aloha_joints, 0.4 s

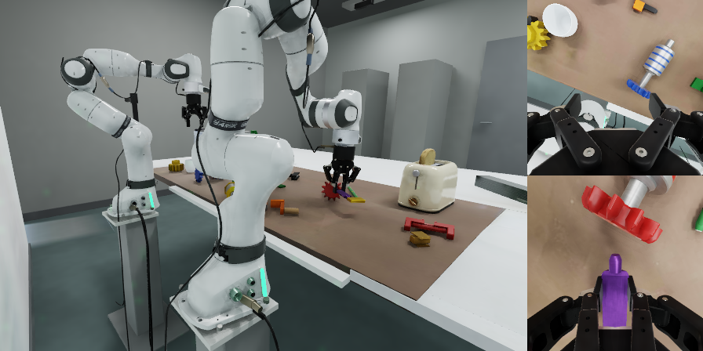R joints 17 -2 -12 -137 1 133 -53, 472 -355 64, -6 3 -100, 86 -51 -6, 30. L joints -29 -54 16 -146 12 93 -40, 281 409 271, -1 0 -100, 41 -91 0, 83. Camera -346 -914 327, 62 75 -22, 77 -64 0
[-0.499, -0.946, 0.277, -2.544, 0.217, 1.617, -0.698, 0.95, 0.291, -0.034, -0.212, -2.389, 0.016, 2.315, -0.921, 0.34]

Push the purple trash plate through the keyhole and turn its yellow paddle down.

[-0.543, -0.896, 0.279, -2.476, 0.179, 1.596, -0.642, 0.50, 0.311, -0.124, -0.178, -2.468, -0.044, 2.359, -0.889, 0.00]
